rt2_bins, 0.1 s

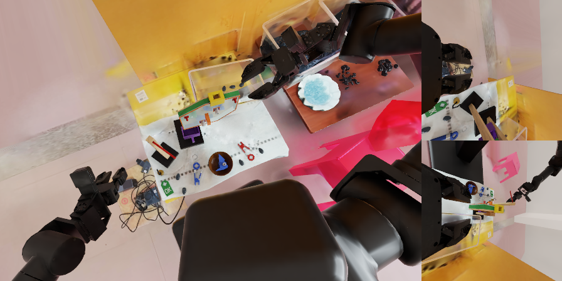R 413 -241 300, 10 78 -61, 99 -10 4, 48. L 398 308 131, 63 -13 -77, -21 -98 0, 27. Camera 158 26 900, 24 -13 -96, -45 -89 1

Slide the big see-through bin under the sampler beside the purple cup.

0 129 127 116 126 128 127 101 128 128 128 128 128 128 167
